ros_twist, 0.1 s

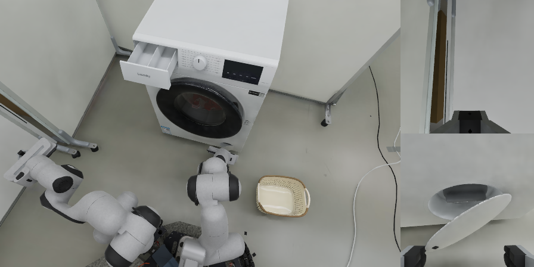R 573 -176 111, 57 -4 -82, -8 -100 0, 74. L 121 647 615, 25 96 -14, -97 25 0, 0. Camera 12 -168 1444, 44 12 -89, 27 -96 0

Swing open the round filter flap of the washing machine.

right_twist: {linear: {x: -0.072, y: -0.053, z: -0.002}, angular: {x: 0.00, y: 0.00, z: 0.00}}
right_gripper: {position: 0.074}
left_twist: {linear: {x: 0.000, y: 0.000, z: 0.000}, angular: {x: 0.00, y: 0.00, z: 0.00}}
left_gripper: {position: 0.000}
